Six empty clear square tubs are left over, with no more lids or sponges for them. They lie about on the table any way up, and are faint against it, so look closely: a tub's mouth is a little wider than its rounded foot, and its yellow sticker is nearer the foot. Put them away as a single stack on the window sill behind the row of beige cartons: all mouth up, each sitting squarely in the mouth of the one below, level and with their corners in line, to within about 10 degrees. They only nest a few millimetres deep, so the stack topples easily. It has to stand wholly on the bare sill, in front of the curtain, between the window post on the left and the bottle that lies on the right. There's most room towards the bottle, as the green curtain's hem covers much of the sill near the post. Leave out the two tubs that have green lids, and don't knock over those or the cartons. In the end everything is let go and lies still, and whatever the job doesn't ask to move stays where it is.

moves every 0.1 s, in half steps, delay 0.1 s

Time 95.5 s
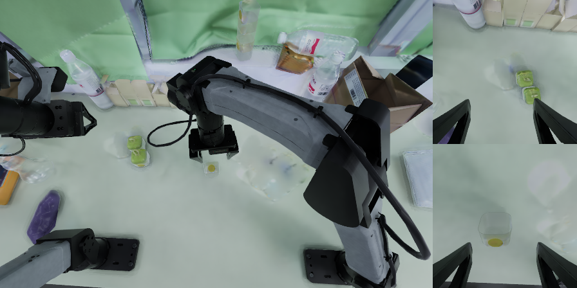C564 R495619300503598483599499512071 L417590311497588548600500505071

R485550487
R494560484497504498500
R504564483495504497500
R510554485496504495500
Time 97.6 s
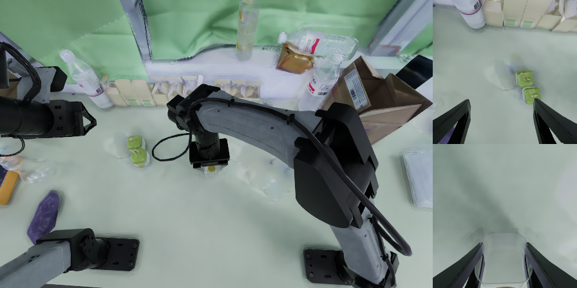C564 R492633297503598482599498510045 L417590311497587548600500505071

R500500500500500500493
R500500500500500500493
R500486500
R500472500
R500430510508500503490
R499390523515498506490
R506358562540492515504
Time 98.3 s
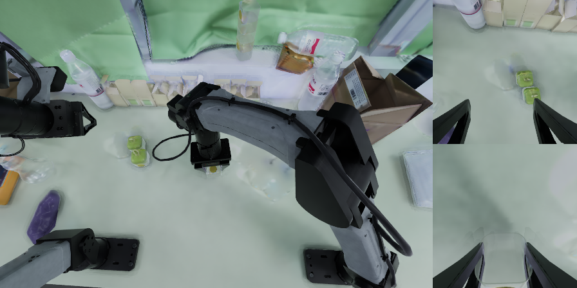C564 R494630296506598480599496510045 L417590311497587548600500505071

R517340596565486522500
R534324617582482522490
R552322625587482518490
R571336623586484513504
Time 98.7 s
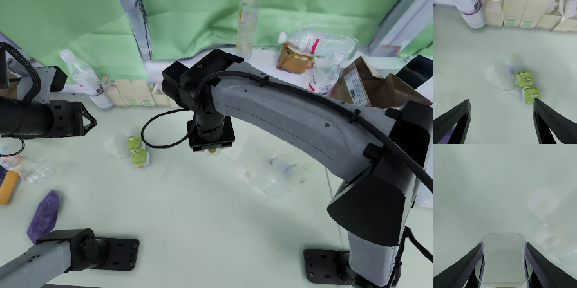C564 R493610307494600508598505517045 L417590311497587548600500505071

R574348618584484509500
R577350614581486509490
R576346608581486509490
R577344604579486513504
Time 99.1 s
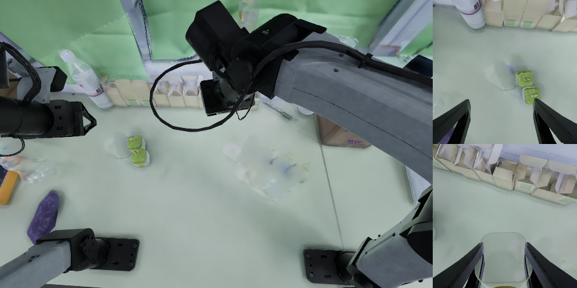C564 R499589328479585549596508527045 L417590311497587548600500505071

R576344598577486514500
R573348591575484515490
R568352585571482517490
R557368580563484514504
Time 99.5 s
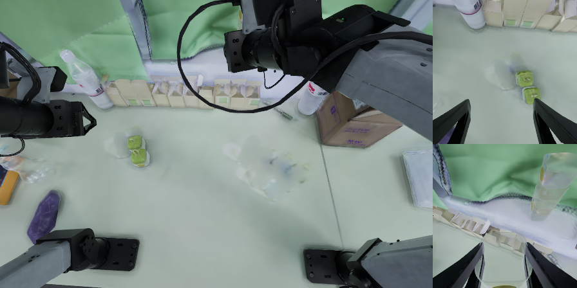C564 R508566348466551579593507535045 L417590311497587548600500505071

R547384576556484514500
R533420579537494506490
R522464588520504499490
R512488578509508497504
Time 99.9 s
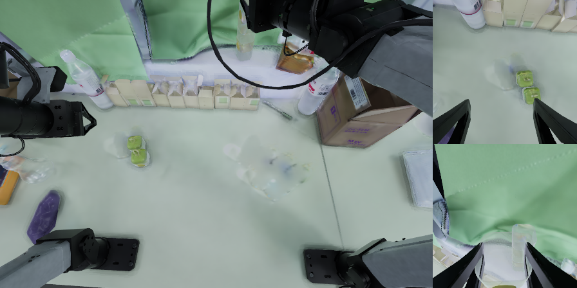C564 R515551363460525588592504540045 L417590311497587548600500505071

R514478561510510500500
R521454534513510502490
R522442517515508503490
R522444510512508503504
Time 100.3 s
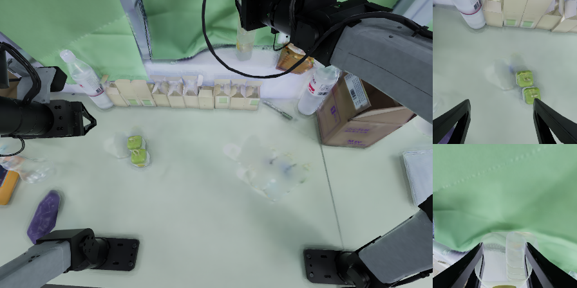C564 R513556372462526589592502539045 L417590311497587548600500505071

R523450509511508502500
R523454509511506502490
R522458507509506501490
R518466505506506502504
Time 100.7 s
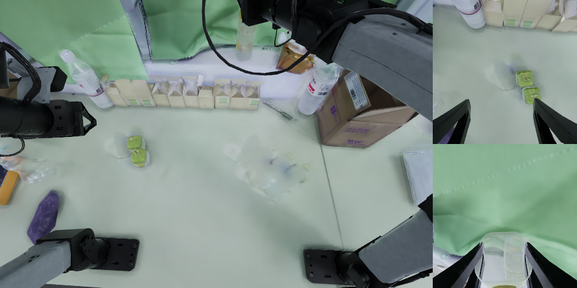C564 R514553373463524590593502538045 L417590311497587548600500505071

R512476503504504501500
R507490500502502501490
R504496498
R501498498500500500504
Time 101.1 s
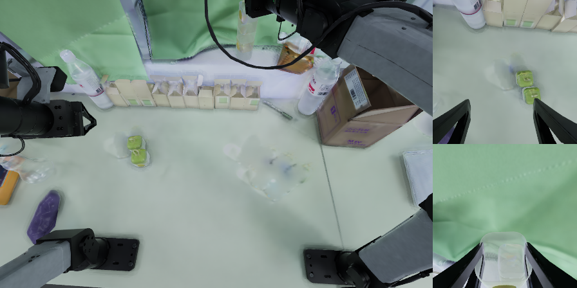C564 R516550373465521591593501536045 L417590311497587548600500505071

hold
R499498497500500500490
R499496497
R499496497500500500504
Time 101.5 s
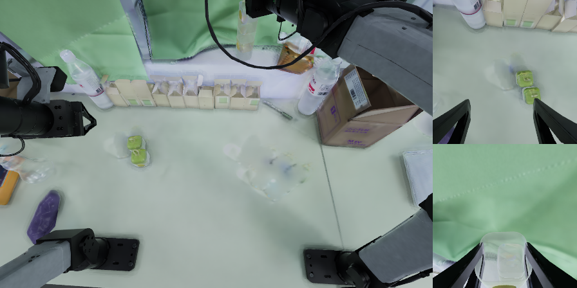C564 R516550374465522591593501536045 L417590311497587548600500505071

R499496497
R499494497502500501490
R499494497
R499494497502500501504
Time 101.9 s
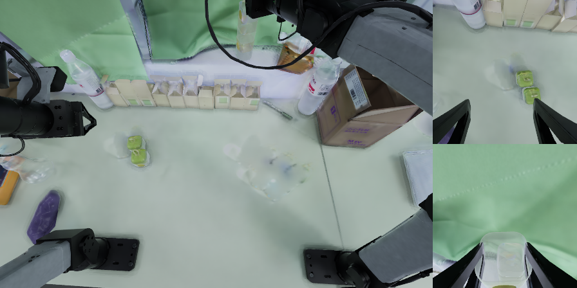C564 R516550373465522591593501536045 L417590311497587548600500505071

R499498502
R499502504502500501490
R500510514502504501490
R502522526500506500504
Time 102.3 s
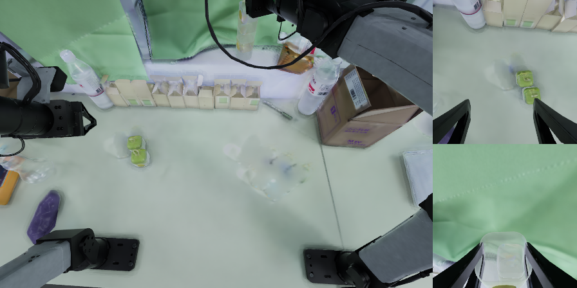C564 R516549374465521591594501535045 L417590311497587548600500505071

R502534533498508499500
R499546540497510498490
R500548536497508498490
R501540530497506498504
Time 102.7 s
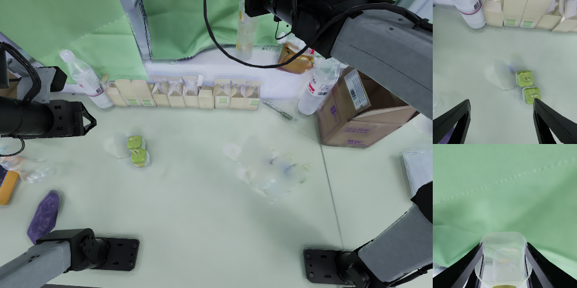C564 R517552378469520593595500532044 L417590311497587548600500505071

R501526520
R500520514497502501490
R501518513
R501520513497502501504
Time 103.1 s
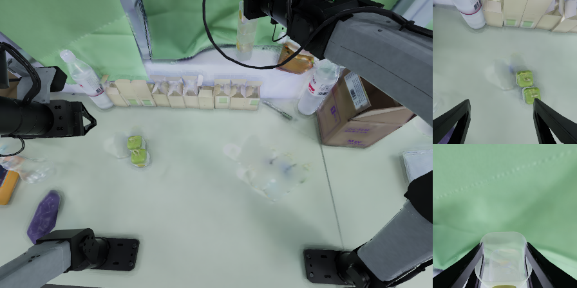C564 R517553378470520593595500531045 L417590311497587548600500505071

R499520512
R499520512497502501490
R499518512
R500512507497502501504
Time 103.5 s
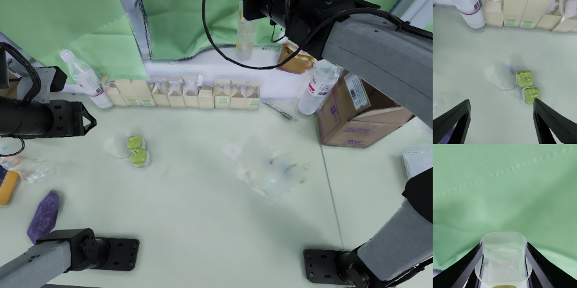C564 R517555379470521593595500530044 L417590311497587548600500505071

R501504503
R500498500502500501490
hold
R500500500500500500504
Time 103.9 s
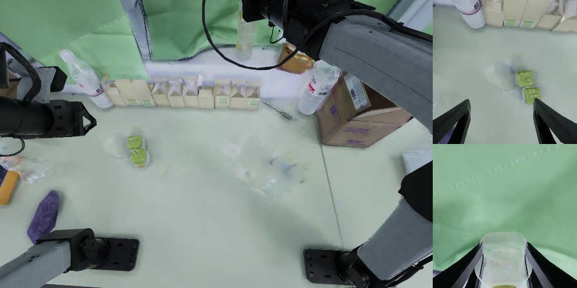C564 R517555380471521593595501530045 L417590311497587548600500505071

hold
R500504500498500499490
R499514502
R498524506495500497504
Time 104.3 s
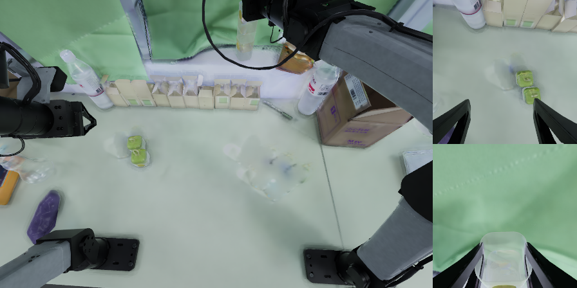C564 R517555380471521593595501530045 L417590311497587548600500505071

R497530508495500497500
R496532509495500497490
R497524505
R499514502497500498504
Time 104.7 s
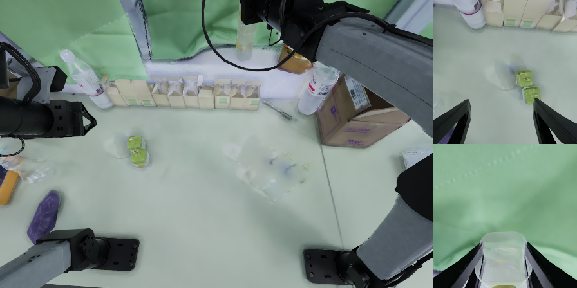C564 R516558381471522593595500530045 L417590311497587548600500505071

R500508500
R499508502498500499490
R500508500
R500508500498500499504
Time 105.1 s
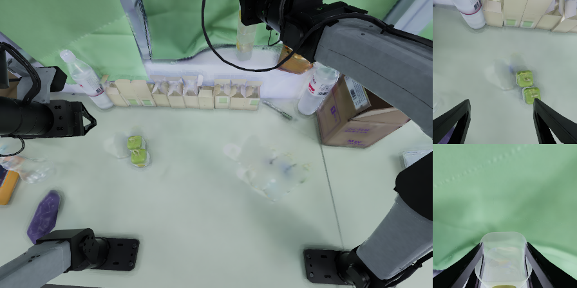C564 R516558381471523593595500530045 L417590311497587548600500505071

R500508500
R500508500498500499490
R500508500
R500508500498500499504
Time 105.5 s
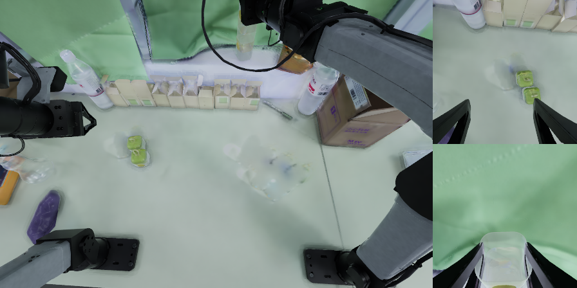C564 R516558381471523593595500530044 L417590311497587548600500505071

R499508502
R500508500498500499490
R500506500
R500506500498500499504
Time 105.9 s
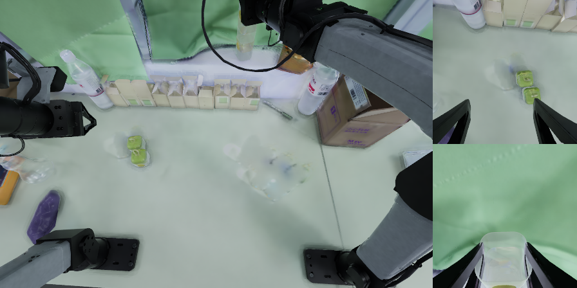C564 R516558381471523593596500530044 L417590311497587548600500505071

hold
R500502500500498500490
R500502500500498500527
R500502500500500500528
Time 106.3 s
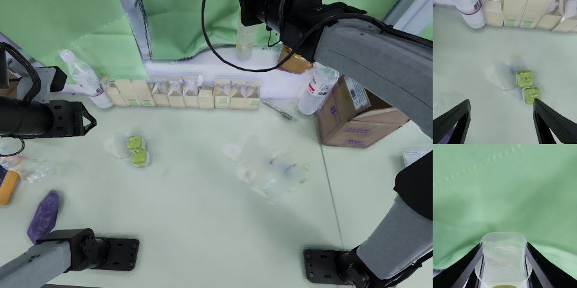C564 R516559381471523593596500530049 L417590311497587548600500505071

R498502499500498500517
hold
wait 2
R503500485
R508496471
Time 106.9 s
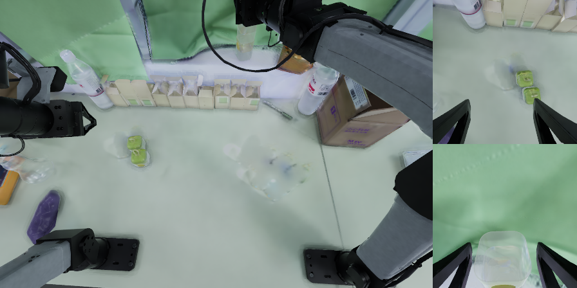C564 R516560381471524593596500529071 L417590311497587548600500505071

R523482431
R536444391508500503500
R542406364515500506500
R540394360519500508500
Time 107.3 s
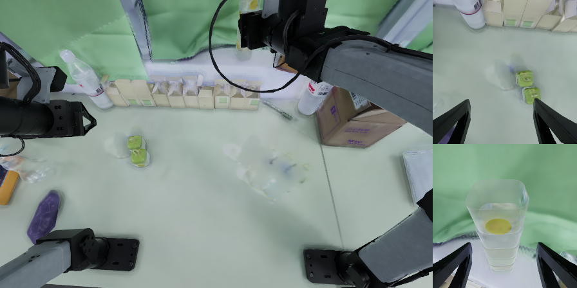C564 R521568371472531591596499529071 L417590311497587548600500505071

R531418391514500507500
R515446421509500504500
R502470455
R495480472
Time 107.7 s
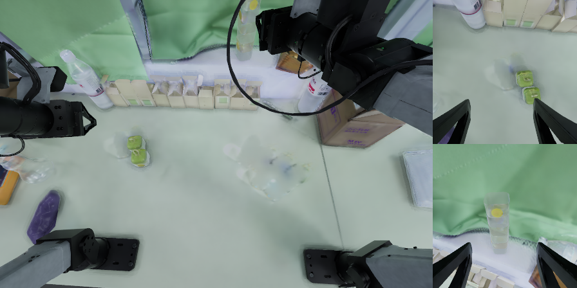C564 R527558356472525593596500529071 L417590311497587548600500505071

R494476481
R494472481
R494472481
R497474483505500503500
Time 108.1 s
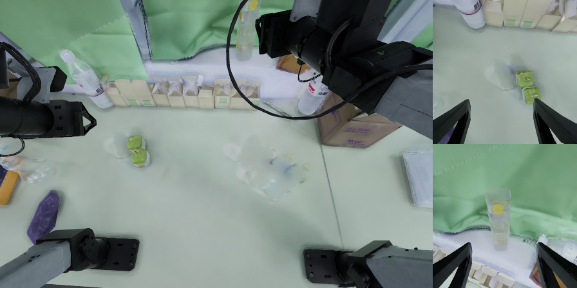C564 R527558355472526592596499529071 L417590311497587548600500505071

R500480490
R501492496
hold
hold
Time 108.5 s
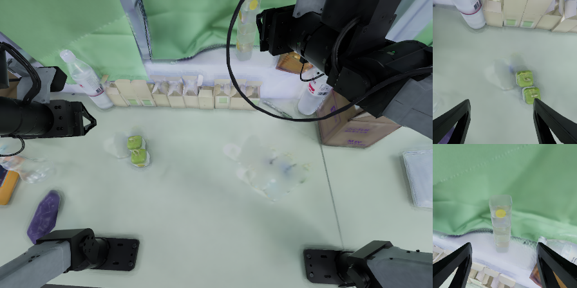C564 R527555353472523593596500529071 L417590311497587548600500505071

hold
hold
hold
hold
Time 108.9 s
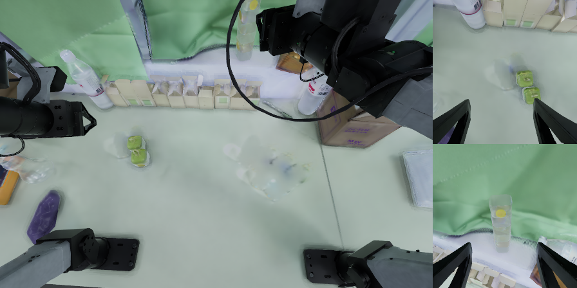C564 R527555353472524593596500529071 L417590311497587548600500505071

hold
hold
hold
hold
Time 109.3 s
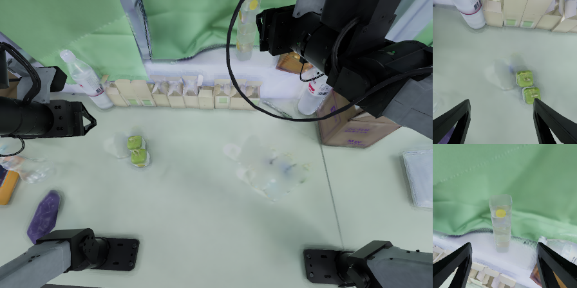C564 R527555353472524593596500529071 L417590311497587548600500505071

hold
hold
hold
hold
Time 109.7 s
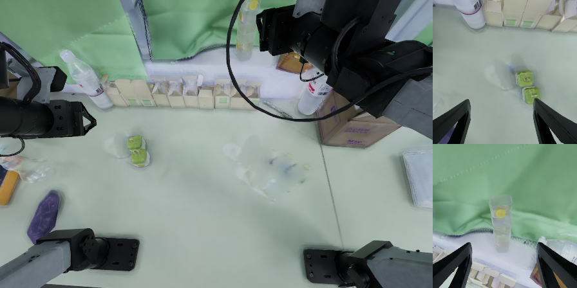C564 R527555353472524593596500529071 L417590311497587548600500505071

done
